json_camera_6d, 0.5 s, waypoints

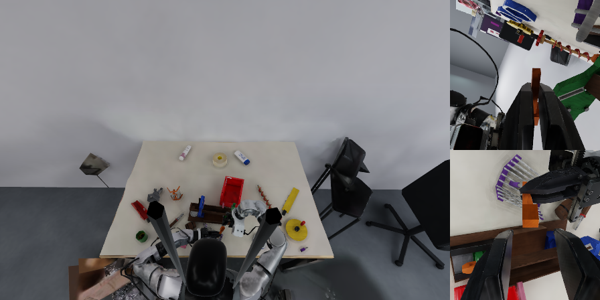R 9 359 882, -52 66 54, -85 -36 -38, 32. L -31 423 915, 96 6 28, -24 -41 88, 6. Camera 1061, 1 -65 -76
{"right": {"position": [0.009, 0.359, 0.882], "rotation": [0.053, 0.660, -0.750, -0.850, -0.364, -0.380], "gripper": 0.032}, "left": {"position": [-0.031, 0.423, 0.915], "rotation": [-0.165, 0.912, 0.375, -0.239, -0.405, 0.882], "gripper": 0.006}}

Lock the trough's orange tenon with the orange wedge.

{"right": {"position": [0.009, 0.359, 0.882], "rotation": [0.053, 0.660, -0.750, -0.851, -0.363, -0.380], "gripper": 0.032}, "left": {"position": [-0.027, 0.423, 0.909], "rotation": [-0.160, 0.914, 0.372, -0.224, -0.401, 0.888], "gripper": 0.000}}
